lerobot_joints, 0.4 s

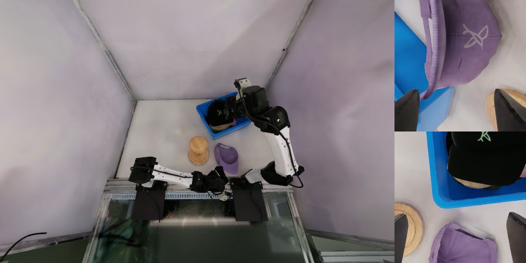R joints 33 81 125 -77 12 8, 270 -171 445, 81 27 -52, 31 -95 -1, 71. L joints -97 99 64 -14 -29 59, 54 -123 131, 41 -63 -66, -38 53 -75, 53. Camera -171 -6 976, 51 1 -86, -1 -100 -2
{"right_j1.pos": 32.8, "right_j2.pos": 81.4, "right_j3.pos": 125.4, "right_j4.pos": -76.9, "right_j5.pos": 12.2, "right_j6.pos": 8.5, "right_grip.pos": 80, "left_j1.pos": -97.2, "left_j2.pos": 99.1, "left_j3.pos": 64.3, "left_j4.pos": -14.5, "left_j5.pos": -29.0, "left_j6.pos": 59.1, "left_grip.pos": 60}

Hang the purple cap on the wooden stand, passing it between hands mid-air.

{"right_j1.pos": 32.8, "right_j2.pos": 81.4, "right_j3.pos": 125.4, "right_j4.pos": -76.9, "right_j5.pos": 12.2, "right_j6.pos": 8.5, "right_grip.pos": 80, "left_j1.pos": -94.0, "left_j2.pos": 105.3, "left_j3.pos": 66.6, "left_j4.pos": -7.7, "left_j5.pos": -25.7, "left_j6.pos": 62.3, "left_grip.pos": 59}
